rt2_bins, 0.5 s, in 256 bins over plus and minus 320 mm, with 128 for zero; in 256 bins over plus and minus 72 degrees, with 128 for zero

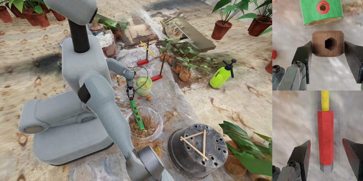R 229 -673 45, 6 3 -100, 100 -4 6, 43. L 263 122 42, -7 -33 -94, -98 21 1, 38. Camera 61 -565 1149, 21 56 -80, 94 -35 0

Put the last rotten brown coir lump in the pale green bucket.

0 131 184 135 154 129 130 110 134 143 181 128 128 134 255
